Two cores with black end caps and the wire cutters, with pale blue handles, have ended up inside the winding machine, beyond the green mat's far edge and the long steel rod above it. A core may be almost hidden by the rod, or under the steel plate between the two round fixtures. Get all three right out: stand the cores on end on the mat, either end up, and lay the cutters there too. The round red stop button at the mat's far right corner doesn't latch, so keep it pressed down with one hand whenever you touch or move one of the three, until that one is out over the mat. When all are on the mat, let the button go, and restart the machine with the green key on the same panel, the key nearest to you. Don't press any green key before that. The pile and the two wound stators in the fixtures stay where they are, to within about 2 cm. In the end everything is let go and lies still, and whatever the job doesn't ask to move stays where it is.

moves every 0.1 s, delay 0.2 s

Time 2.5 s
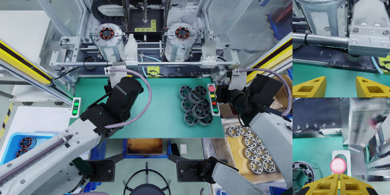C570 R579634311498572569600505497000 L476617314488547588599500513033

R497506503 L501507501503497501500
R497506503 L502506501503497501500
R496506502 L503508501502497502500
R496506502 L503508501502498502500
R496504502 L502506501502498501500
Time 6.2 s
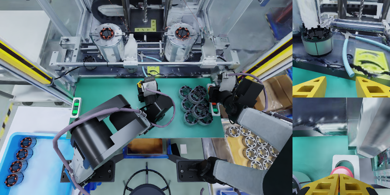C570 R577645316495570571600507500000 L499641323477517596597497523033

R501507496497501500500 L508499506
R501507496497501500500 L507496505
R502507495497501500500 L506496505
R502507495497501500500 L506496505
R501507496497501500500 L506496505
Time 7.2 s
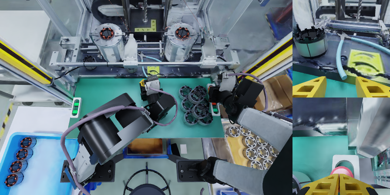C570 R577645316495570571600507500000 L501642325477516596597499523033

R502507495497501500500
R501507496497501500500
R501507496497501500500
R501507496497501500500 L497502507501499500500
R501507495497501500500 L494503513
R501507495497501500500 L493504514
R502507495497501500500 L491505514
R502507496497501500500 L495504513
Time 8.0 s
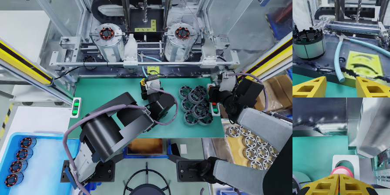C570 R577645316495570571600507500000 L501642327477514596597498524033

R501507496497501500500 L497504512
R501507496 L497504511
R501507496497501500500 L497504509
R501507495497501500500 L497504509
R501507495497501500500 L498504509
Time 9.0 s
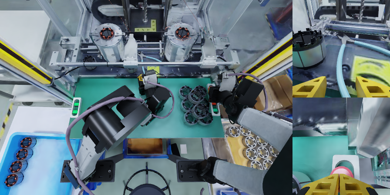C570 R577645316495570571600507500000 L499644333476515596597499524033

R501507496497501500500 L498501503
R501507495497501500500 L499501502
R502507495497501500500
R502507495497501500500
R501507496497501500500
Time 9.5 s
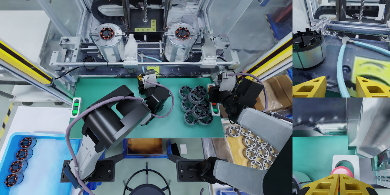C570 R577645316495570571600507500000 L498644333476515596597499524033

R501507496497501500500
R501507495497501500500
R501507495497501500500
R501507496497501500500
R501507496497501500500 L499500500500499500467
R502507495497501500500 L499500500500499500467
R502507495497501500500 L499500500500499500488
R501507496497501500500 L499500500500499500488
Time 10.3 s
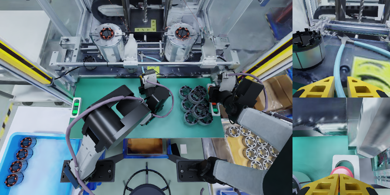C570 R577645316495570571600507500000 L498644334477515596597499524013

R501507496497501500500 L499500500500499500488
R501507496497501500500 L501499497
R502507495497501500500 L504498494
R502507495497501500500 L504496490
R501507496497501500500 L503494486501497500490
R501507496497501500500 L504491478501497499490
R501507496497501500500 L505489473
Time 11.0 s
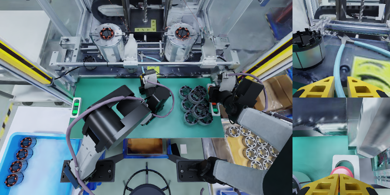C570 R577645316495570571600507500000 L499644333476515596597500525013

R501507495497501500500 L504488474
R501507495497501500500 L504487477
R502507495497501500500 L502486480502498497490
R502507495497501500500 L502485482502499497490
R501507496497501500500 L502484483502499497490
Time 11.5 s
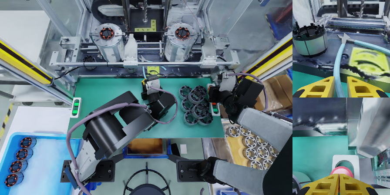C570 R577645316495570571600507500000 L501644326474516595596502526013

R501507496497501500500 L501484486502499496490
R501507496497501500500 L501484487503499496490
R501507495497501500500 L500484487503499496490
R501507495497501500500 L500484486503499496490
R502507495497501500500 L500484488503499496490
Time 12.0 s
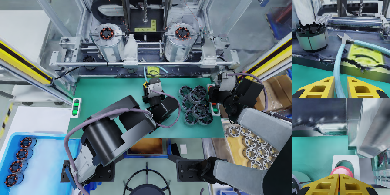C570 R577645316495570571600507500000 L502644322474516595597503526013

R502507495497501500500 L499484491503499496490
R501507496497501500500 L498486493503498497490
R501507496497501500500 L497487494502498497490
R501507496497501500500 L498487494502499497490
R501507495497501500500 L499485494503499496490
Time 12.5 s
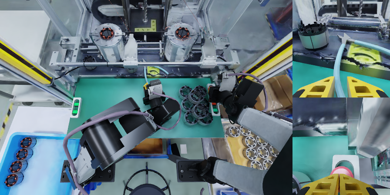C570 R577645316495570571600507500000 L503643320474516595596503526013

R501507495497501500500 L500487496503499496490
R502507495497501500500 L499493497
R501507495497501500500 L498499498
R501507496497501500500
R501507496497501500500
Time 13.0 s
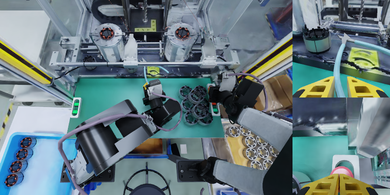C570 R577645316495570571600507500000 L502640319473515595596499527013

R501507495497501500500
R502507495497501500500
R502507495497501500500
R501507495497501500500 L501499497500503500490
R501507496497501500500 L502499493500505500490
R501507496497501500500 L504499484499510502490
R501507495497501500500 L506500477499515503490
R501507495497501500500 L505501468498516504490
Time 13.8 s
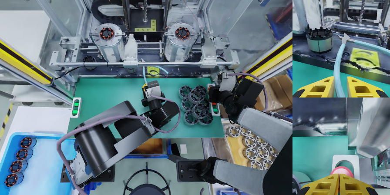C570 R577645316495570571600507500000 L501639317475514596596496526013

R501507495497501500500 L504503462497516506490
R501507495497501500500 L504503471498512505490
R502507495497501500500 L499503472498508504490
R502507495497501500500 L492504470498504504490
R501507495497501500500 L491503473498502503490
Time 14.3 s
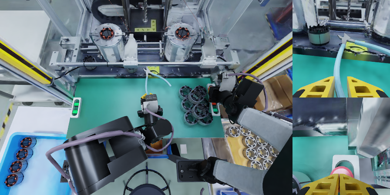C570 R577645316495570571600507500000 L501638304491513599599496510013

R500507496497501500500 L480503478499497501490
R501507496497501500500 L469503481499493499490
R502507495497501500500 L470503485499492499490
R502507495497501500500 L467501491500490497490
R501507496497501500500 L463502496501488496490
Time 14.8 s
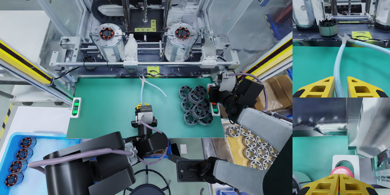C570 R577645316495570571600507500000 L495639293491516598600502508013

R501507496497501500500 L457503497500486497490
R501507496497501500500 L454504498500485497490
R501507495497501500500 L453502499501484495490
R501507495497501500500 L457502499501485495490
R502507495497501500500 L461503499501486496490
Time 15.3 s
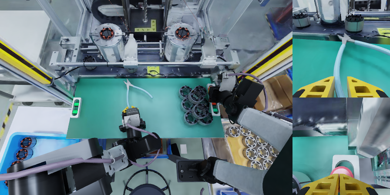C570 R577645316495570571600507500000 L480640290478519596598504521013

R502507495497501500500 L466503500502488496490
R501507496497501500500 L470504500501489497490
R501507496497501500500 L476504499500492500490
R501507496497501500500 L481505500500493500490
R501507495497501500500 L484507500499494501490
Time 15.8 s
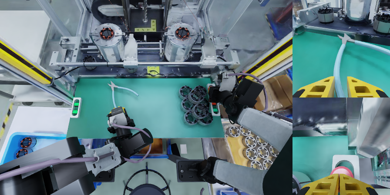C570 R577645316495570571600507500000 L467641289465521591594500535013

R501507495497501500500 L484509499498495502490
R502507496497501500500 L486509499498496502490
R502507495497501500500 L489511499497497503490
R501507495497501500500 L492513499497498503490
R501507496497501500500 L493515499496498503490
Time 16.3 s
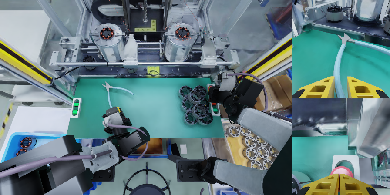C570 R577645316495570571600507500000 L463641289461521590592497540013

R501507496497501500500 L492514499496498503490
R501507495497501500500 L493513499496498503490
R501507495497501500500 L493511500497499503490
R501507495497501500500 L494509500497499503490
R501507495497501500500 L493508499496499505490
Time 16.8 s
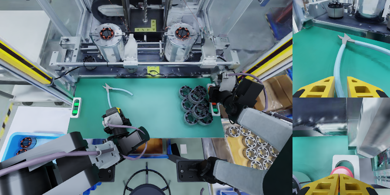C570 R577645316495570571600507500000 L462644289461523589591496541013

R502507495497501500500 L493508499496499506490
R501507495497501500500 L493508499496499506490
R501507496497501500500 L493507499496499506490
R501507495497501500500 L495506499497499505490
R502507495497501500500 L497504499498499504490
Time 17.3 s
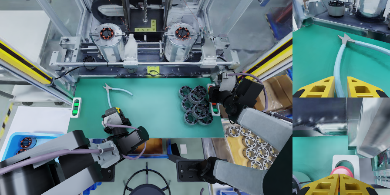C570 R577645316495570571600507500000 L462645289461524589591496541013

R502507495497501500500 L499502500
R501507496497501500500
R500507496 L502498502
R501507496497501500500 L502498502
R502507495497501500500 L502498501
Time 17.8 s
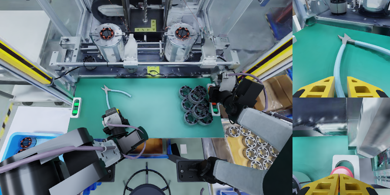C570 R577645316495570571600507500000 L460646288459524588591502542013

R502507495497501500500 L501499501
R501507495497501500500 L501499501
R501507496497501500500
R501507496497501500500
R501507495497501500500
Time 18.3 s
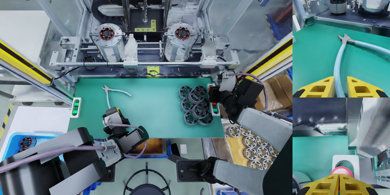C570 R577645316495570571600507500000 L460646289459524588591501542013

R501507495497501500500 L500499500501500500522
R501507495497501500500 L500499500501500500522
R501507496497501500500 L500499500500500500516
R502507495497501500500
R502507495497501500500
R501507495497501500500
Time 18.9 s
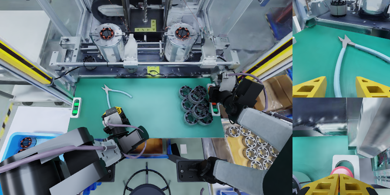C570 R577645316495570571600507500000 L460646289458523588590501543033

R501507496497501500500
R501507496497501500500
R501507496497501500500
R501507495497501500500
R502507495497501500500
R502507495497501500500
R501507495497501500500
R501507496497501500500
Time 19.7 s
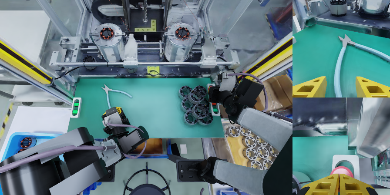C570 R577645316495570571600507500000 L460646289459524588591501542033

R501507496497501500500
R501507495497501500500
R501507495497501500500
R501507495497501500500
R501507495497501500500
R501507495497501500500 L501495500500501501500
R502507495497501500500 L502491499501503502500
R502507495497501500500 L501485502500505506500
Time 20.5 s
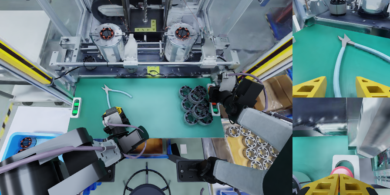C570 R577645316495570571600507500000 L461646289459524588591500542033

R501507496497501500500 L498483503498507512500
R501507496497501500500 L496484508494510520500
R501507496497501500500 L495488512491512527500
R501507495497501500500 L496497516487515533500
R501507495497501500500 L498505518484518537500
